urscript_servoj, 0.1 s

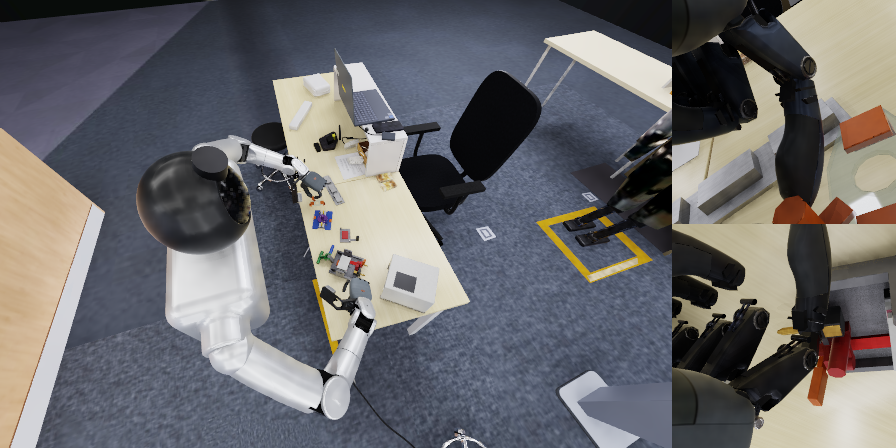R joints -42 -34 67 -82 30 26 -29, 322 -159 71, -31 13 -94, 40 92 0, 38, tips 22 90 51, 6 152 132, -22 87 78, -43 102 82, -63 120 75. L joints -23 53 -45 -83 -43 -13 -26, 357 366 67, 0 0 -100, -75 66 0, 10, tips 20 -60 64, 13 -124 130, -18 -101 59, -38 -117 63, -56 -130 67. Camera 177 -462 1081, 19 52 -83, 94 -34 0
servoj([-0.7370, -0.5915, 1.1771, -1.4356, 0.5272, 0.4504, -0.5034]) # right
rq_move(160) # right
set_thumb([0.022, 0.090, 0.051]) # right
set_index([0.006, 0.152, 0.132]) # right
set_middle([-0.022, 0.087, 0.078]) # right
set_ring([-0.043, 0.102, 0.082]) # right
set_little([-0.063, 0.120, 0.075]) # right
servoj([-0.4048, 0.9259, -0.7930, -1.4410, -0.7531, -0.2221, -0.4498]) # left
rq_move(229) # left
set_thumb([0.020, -0.060, 0.064]) # left
set_index([0.013, -0.124, 0.130]) # left
set_middle([-0.018, -0.101, 0.059]) # left
set_ring([-0.038, -0.117, 0.063]) # left
set_little([-0.056, -0.130, 0.067]) # left

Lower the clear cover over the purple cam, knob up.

rq_move(156) # right
set_thumb([0.022, 0.090, 0.050]) # right
servoj([-0.3777, 0.9239, -0.7741, -1.5233, -0.7166, -0.2756, -0.3341]) # left
rq_move(255) # left
set_index([0.013, -0.124, 0.131]) # left
